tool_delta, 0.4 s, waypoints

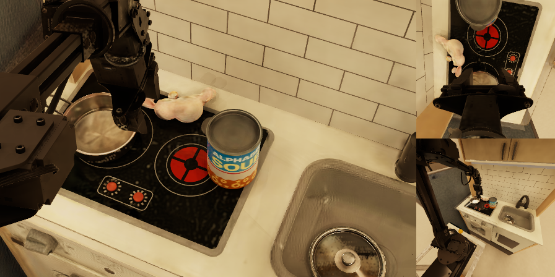R -75 521 399, 6 100 6, -25 7 -97, 39. Camera 629, 0 82 57, 100 0 0

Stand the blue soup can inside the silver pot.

R550486505494503500501
